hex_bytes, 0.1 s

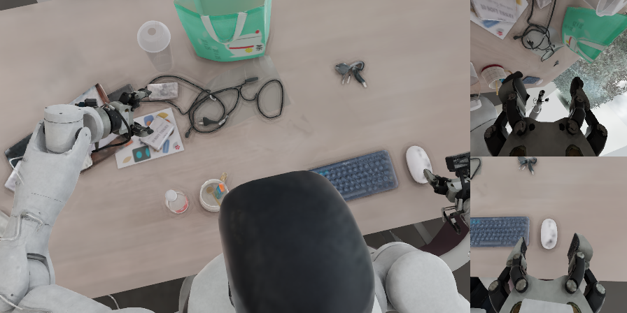R 560 1198 255, -19 62 77, 97 0 24, 86. L -223 1084 380, 55 71 44, 9 -57 81, 84. Camera 1332, 0 97 23, 100 0 0

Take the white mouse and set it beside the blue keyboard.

done
